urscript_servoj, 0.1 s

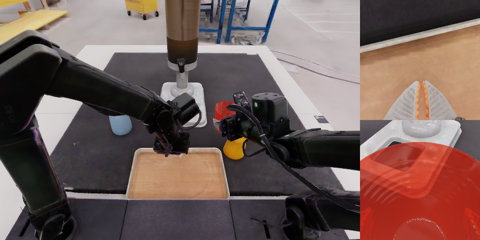R joints 29 62 14 21 0 -1, 296 -149 139, 82 37 -44, 41 -91 1, 68. L joints -51 101 56 -28 -2 -41, 226 3 46, 19 -21 -96, -21 -96 17, 3. Camera -138 -6 545, 72 0 -69, 0 -100 0
servoj([0.4993, 1.0840, 0.2492, 0.3741, -0.0038, -0.0157]) # right
rq_move(62) # right
servoj([-0.8964, 1.7658, 0.9854, -0.4945, -0.0351, -0.7177]) # left
rq_move(245) # left

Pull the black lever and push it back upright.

servoj([0.4970, 1.0831, 0.2563, 0.3955, -0.0041, -0.0196]) # right
rq_move(93) # right
servoj([-0.9146, 1.8352, 1.0242, -0.5116, -0.0354, -0.6987]) # left
rq_move(243) # left
